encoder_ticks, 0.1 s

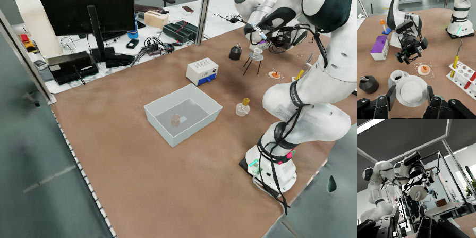R joints 22 34 8 -125 121 80 -140, 414 -9 291, -4 90 43, 92 20 -33, 37. L joints -78 -10 45 -133 -60 136 109, 422 119 338, -7 -78 -62, -99 13 -6, 55. Camera -57 1133 788, 48 -45 -76, -62 -78 7
2300,2433,2138,629,3427,2960,452,37,1164,1937,2554,537,1368,3591,3285,55

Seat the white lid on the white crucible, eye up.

2300,2433,2138,629,3427,2960,452,37,1143,1964,2547,507,1190,3632,3394,15
